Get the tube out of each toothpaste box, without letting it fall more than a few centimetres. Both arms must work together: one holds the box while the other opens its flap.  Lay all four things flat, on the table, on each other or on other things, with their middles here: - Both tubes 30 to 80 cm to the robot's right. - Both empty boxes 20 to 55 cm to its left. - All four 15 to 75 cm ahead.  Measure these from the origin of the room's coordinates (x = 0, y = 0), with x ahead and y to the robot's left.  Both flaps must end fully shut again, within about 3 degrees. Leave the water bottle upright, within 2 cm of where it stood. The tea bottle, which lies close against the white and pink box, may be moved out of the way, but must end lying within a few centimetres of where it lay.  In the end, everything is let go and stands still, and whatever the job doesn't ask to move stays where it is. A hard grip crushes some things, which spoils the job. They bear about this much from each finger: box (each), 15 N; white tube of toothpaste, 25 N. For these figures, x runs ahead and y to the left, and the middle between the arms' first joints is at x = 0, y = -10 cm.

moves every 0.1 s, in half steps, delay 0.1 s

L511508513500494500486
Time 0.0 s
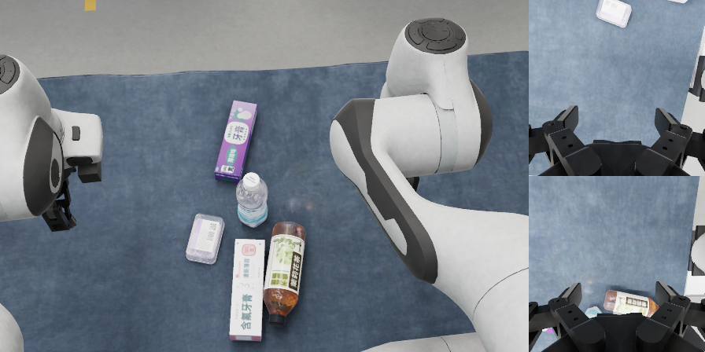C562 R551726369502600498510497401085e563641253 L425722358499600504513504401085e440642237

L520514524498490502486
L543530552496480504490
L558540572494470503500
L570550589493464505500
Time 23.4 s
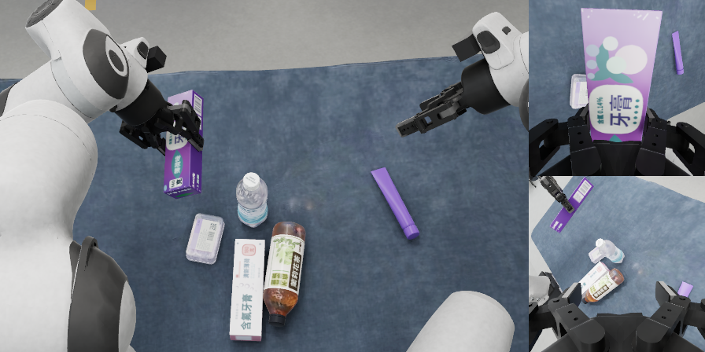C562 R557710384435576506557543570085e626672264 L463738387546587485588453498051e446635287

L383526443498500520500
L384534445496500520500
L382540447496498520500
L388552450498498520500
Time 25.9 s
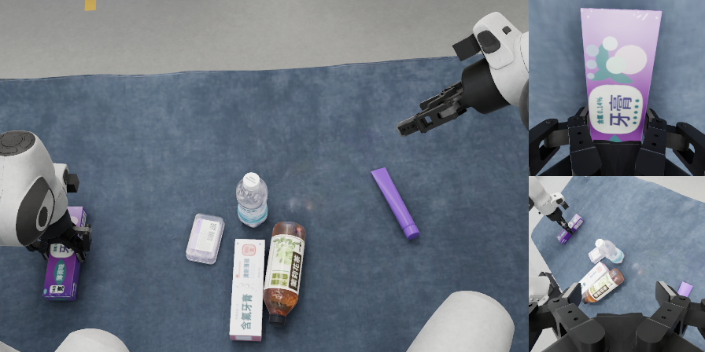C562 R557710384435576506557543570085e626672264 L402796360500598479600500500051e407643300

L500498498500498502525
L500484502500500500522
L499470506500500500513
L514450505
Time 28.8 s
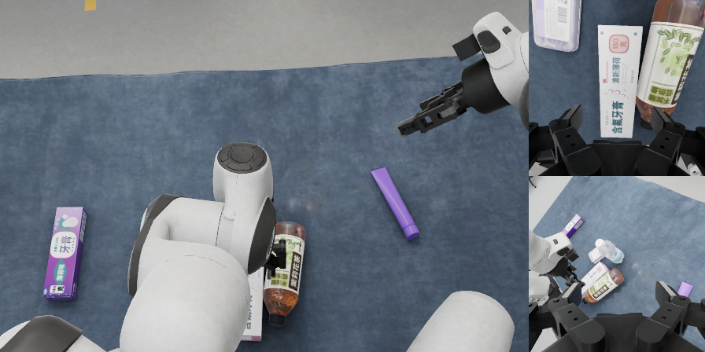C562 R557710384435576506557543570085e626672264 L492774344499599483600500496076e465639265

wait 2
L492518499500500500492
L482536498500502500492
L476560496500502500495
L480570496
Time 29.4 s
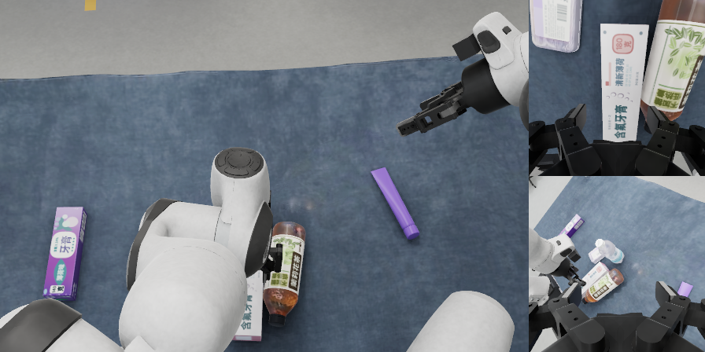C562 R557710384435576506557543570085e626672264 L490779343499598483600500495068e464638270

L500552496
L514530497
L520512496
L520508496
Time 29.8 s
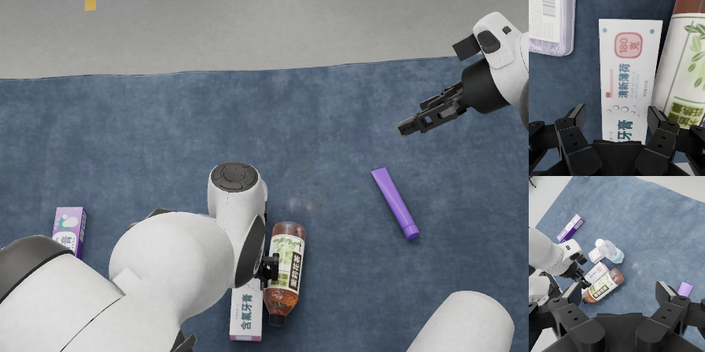C562 R557710384435576506557543570085e626672264 L490787343500599483600499495069e462638282

L510512497
L504520496
L499532494
L499540492
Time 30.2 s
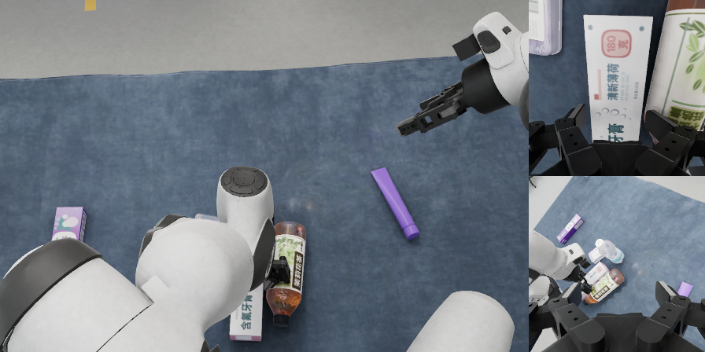C562 R557710384435576506557543570085e626672264 L493790342500598483600500495069e467640281

L497536494
L493528493
L500500500500500500500
L500500500500500500500
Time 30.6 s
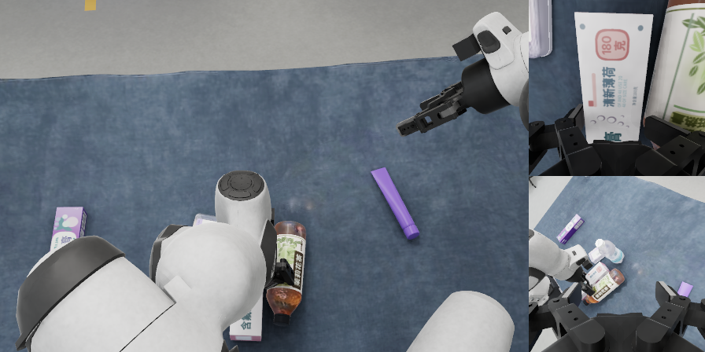C562 R557710384435576506557543570085e626672264 L494793342502598483600497495069e470641282

L494488495
L494484495
L496486496e474488500
L496494496
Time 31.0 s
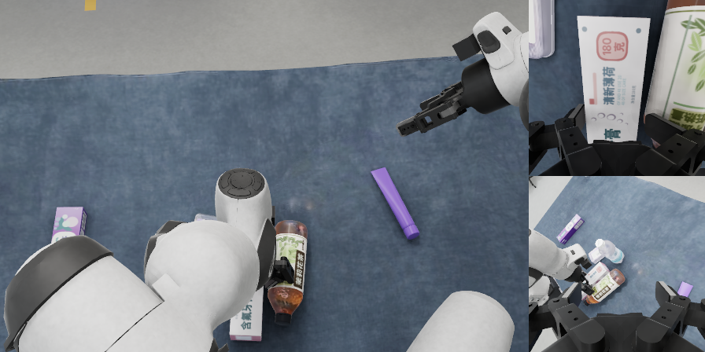C562 R557710384435576506557543570085e626672264 L494791343502599483600497495069e468640282

L494502495
L496504496
L496504496
L494496495500500504508
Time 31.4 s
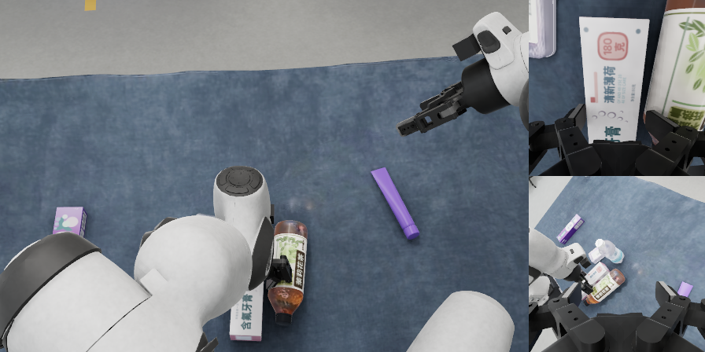C562 R557710384435576506557543570085e626672264 L494790343503598483600497496069e465639283

L492488495500500504508
L485474493500500504505
L477468488498500504500
L477476466
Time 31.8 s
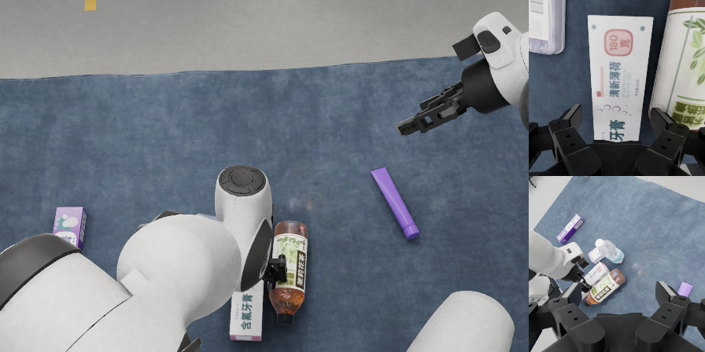C562 R557710384435576506557543570085e626672264 L492787342500599483600499495077e462638281

L482484450e518502411
L494494435e536508395
L500502436
L502518456
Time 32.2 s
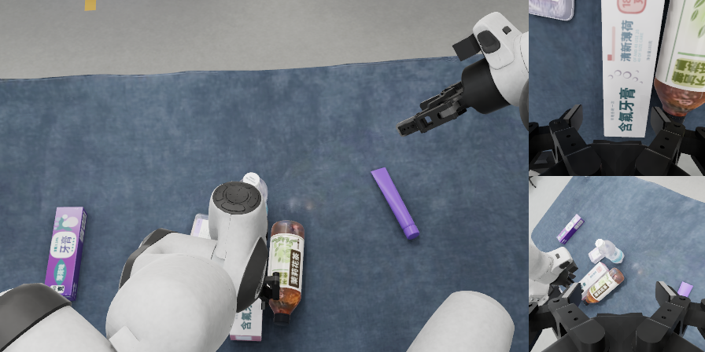C562 R557710384435576506557543570085e626672264 L489785331498598482600501495076e461637270

L500524476
L501530492
L500534496
L497528506500502500500
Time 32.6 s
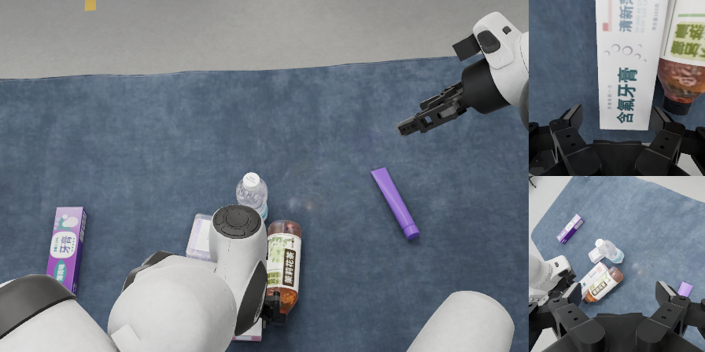C562 R557710384435576506557543570085e626672264 L490790326498598482600501495076e459637273

L495522506500504498500
L485510507500510500500e494500524
L476506504502514500500e504500498
L471502505502518502500
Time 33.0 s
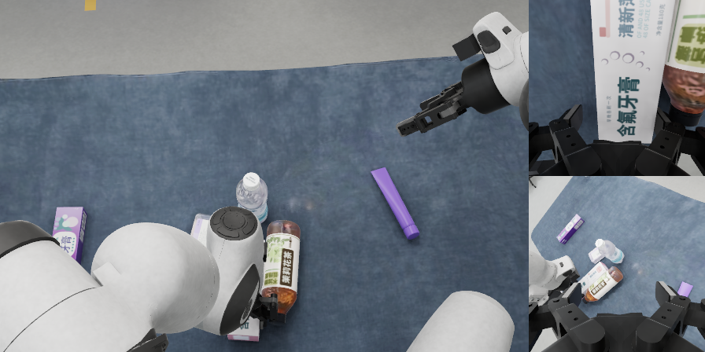C562 R557710384435576506557543570085e626672264 L488793327498598482600500490076e455636284

L469500507500518500500
L469498509498518500500
L471498509500516500500
L483500507500510500500
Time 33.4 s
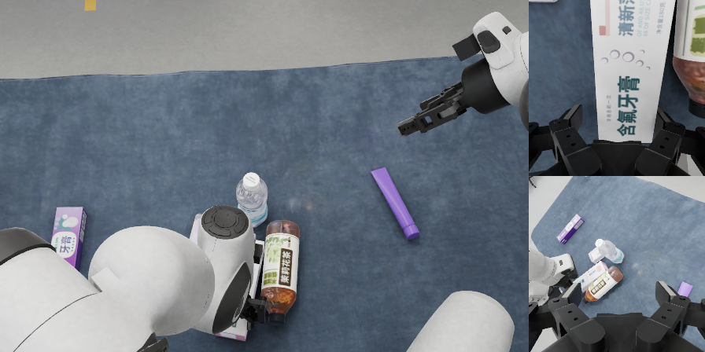C562 R557710384435576506557543570085e626672264 L483793328496598482597500477076e455636283

L494500503500506500500
L506502505
L512502505
L510500505e499500508
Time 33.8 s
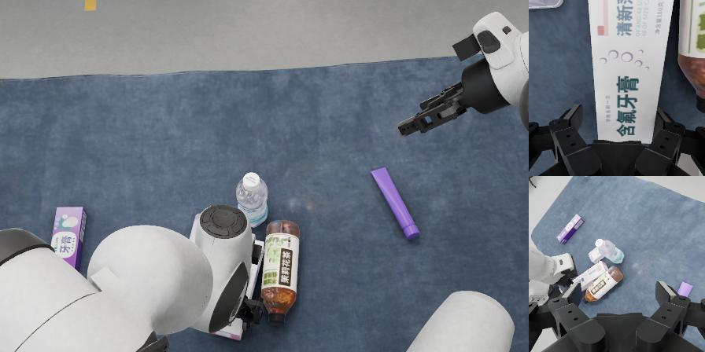C562 R557710384435576506557543570085e626672264 L482794328495598483596500473076e455636283

L504498502e509502493
hold
hold
hold
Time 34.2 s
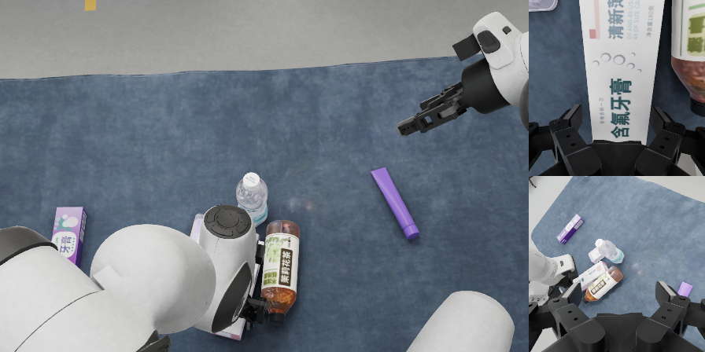C562 R557710384435576506557543570085e626672264 L483794328495598483596500473076e456636283

hold
hold
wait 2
L498502500500500500491
L498502500500500500491
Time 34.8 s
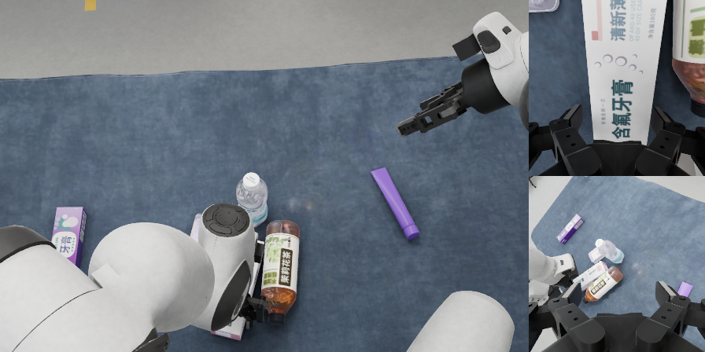C562 R557710384435576506557543570085e626672264 L483794329495598483596500473075e455636284

L492504503500504500494
L488506505502506500500
L483508507502506500500
L486506505
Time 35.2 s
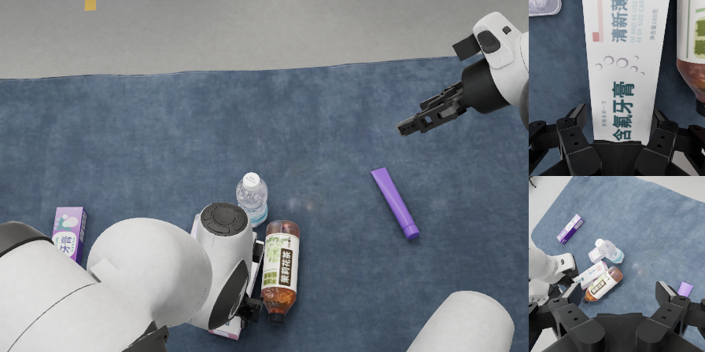C562 R557710384435576506557543570085e626672264 L481794330495598483596500471067e455636285

L497506508
L505506512500502500500
L511506531
L516506542
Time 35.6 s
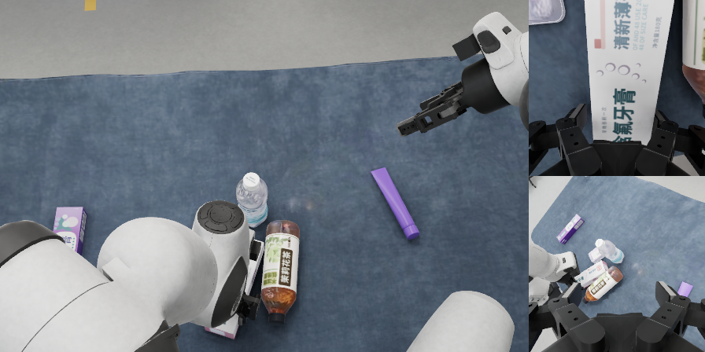C562 R557710384435576506557543570085e626672264 L481795332495599483595499469067e459637285

L518506548
L514506541
L510504527
L505502516e526512496
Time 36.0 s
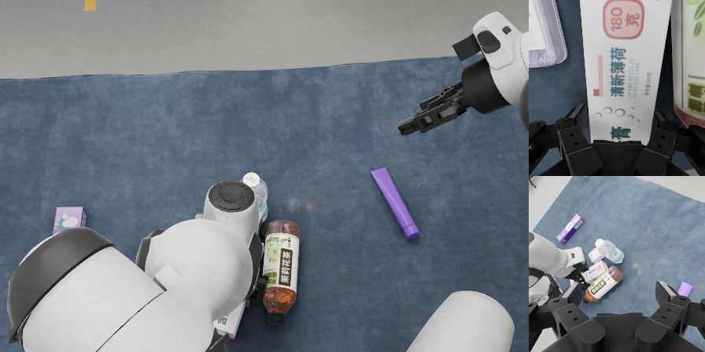C562 R557710384435576506557543570085e626672264 L484796341495598483595500469067e469641284

L501502506e517508493
hold
hold
hold
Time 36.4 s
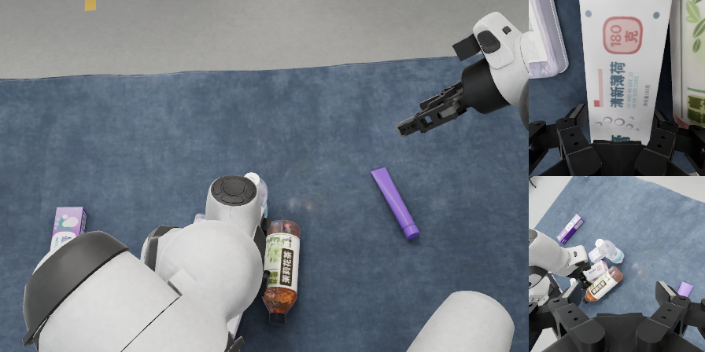C562 R557710384435576506557543570085e626672264 L485796342495598483595500469067e472642284

hold
L500502498500500500495
L500502498500500500495
hold
hold
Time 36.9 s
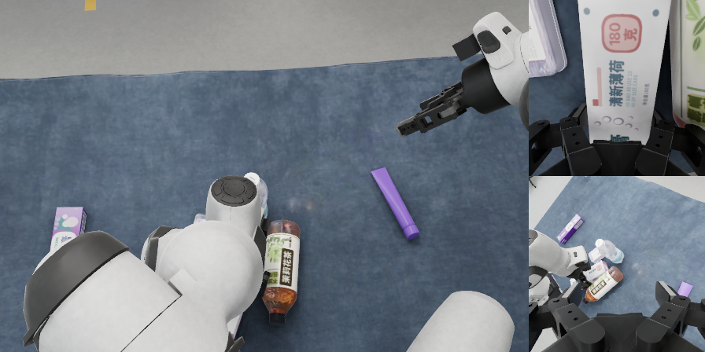C562 R557710384435576506557543570085e626672264 L485796342495598483595500469062e472642284

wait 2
L500500500500500500493
L500500500500500500493
L500500502500500500495
hold
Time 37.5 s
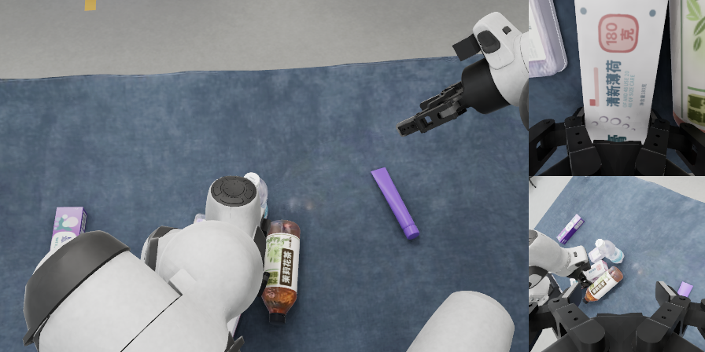C562 R557710384435576506557543570085e626672264 L485796342495598483595500469055e471642284

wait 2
L498490502
L500480502
L502448502507502493500
L504422500511502487500
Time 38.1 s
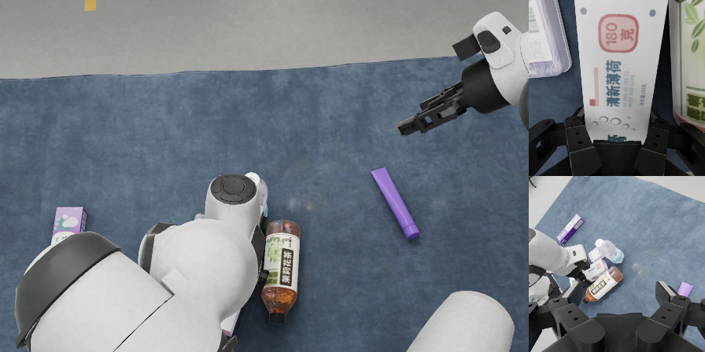C562 R557710384435576506557543570085e626672264 L485793343495599484595500469055e469641283

L502390498518504480500e451482349
L502360502522506476500e495514265
L523314514533508467500e494538210
L540276520538512453500e459554201
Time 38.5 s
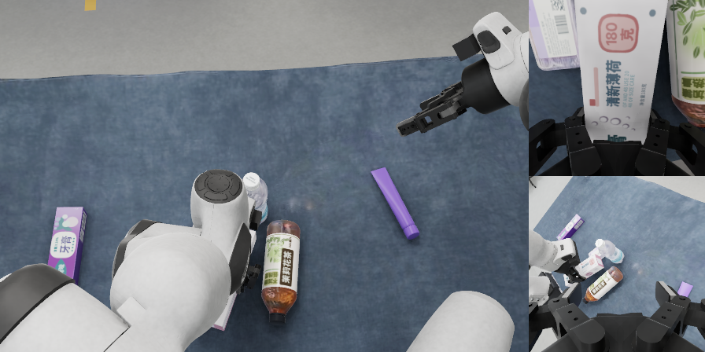C562 R557710384435576506557543570085e626672264 L481784344497599490595500468055e462639270

L554260527541514444500e430564233
R500500502 L560262530541516442500e419566282
L555290535537516449500e431554357
L534344541527512464500e457526438
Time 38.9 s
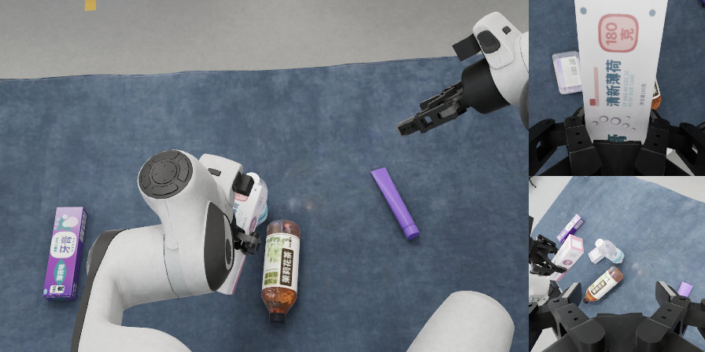C562 R557710384435576506557543570085e626672264 L488746351524596515590484460055e458646234

L522404566518506476500
L532406585520506474500
L541418596524506474500
R502500502 L545438602522506474500
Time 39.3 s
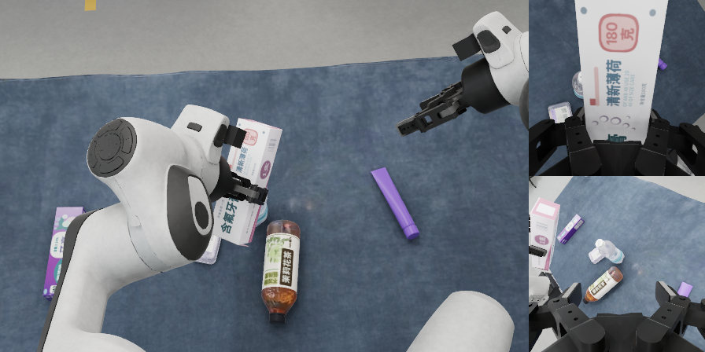C562 R557710384435576506557543570085e626672264 L494723365543585529584475451055e452646232

L548468615522506474500
L551480623522508474500
L553502623524506474500
L553514623525506472500
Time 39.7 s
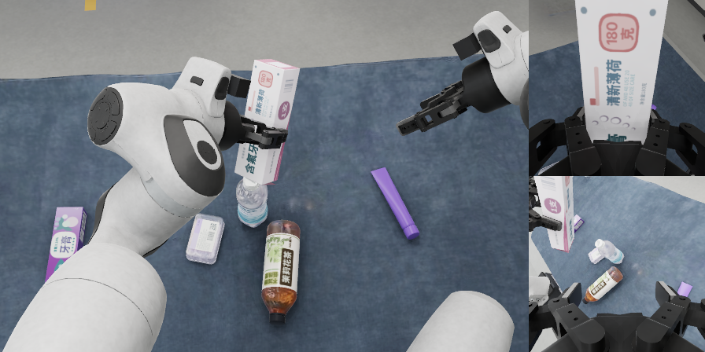C562 R557710385435576506557543570085e626672264 L504716388559570540576469443055e449637255

R500500502 L549530621524506474500
L549536619524506474500
L541536600522504478500
L533532579518502482500
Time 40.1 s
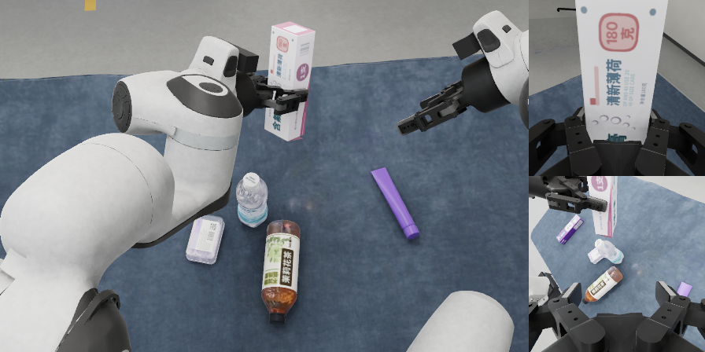C562 R557710385435576506557543570085e626672264 L513723412571551547568467434055e445635286

L518518546511502489500
L510506525507502493500
L505502507496500498500
R500500502 L508504501488500499500
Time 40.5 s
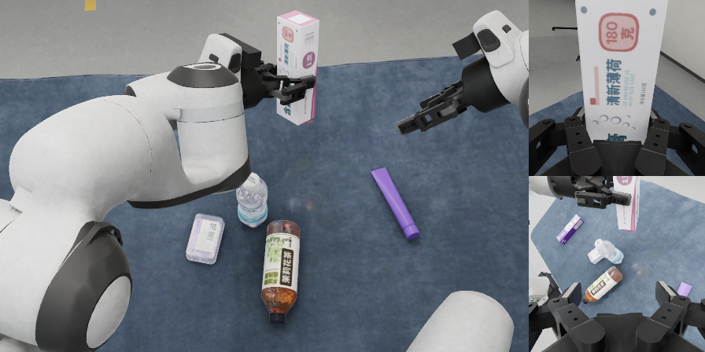C562 R557710385435576506557543570085e626672264 L517727420575543550565466431055e444638300

R496504502 L514514497472500499500
R494506501 L520518496460500500500
R480522502 L523524494448502501500
R472536503 L527526494442502501500
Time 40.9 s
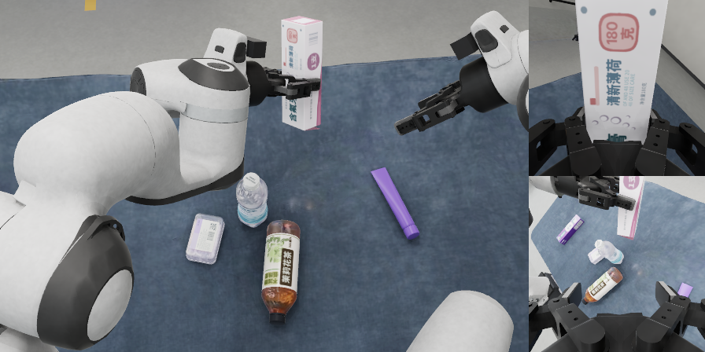C562 R556711385435576506557543570085e626672265 L520730419575552540565452441055e444639302

R455556504 L527530492440502501500
R449562505 L525530494440502501500
R443566507 L527526492442502501500
R443568507 L525526492440502501500
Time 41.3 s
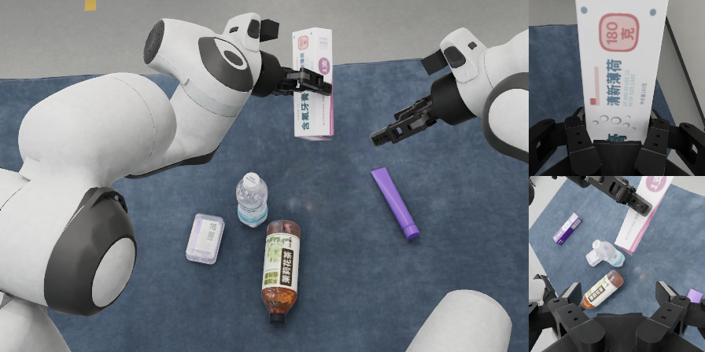C562 R547721386435576506557543570085e626671269 L525736417576564514564431466055e443642311

R449562507 L520524496448500501500
R455556506 L518520498458500500500
R470538503 L512512499474500500500
R480526502 L508508497484502501500
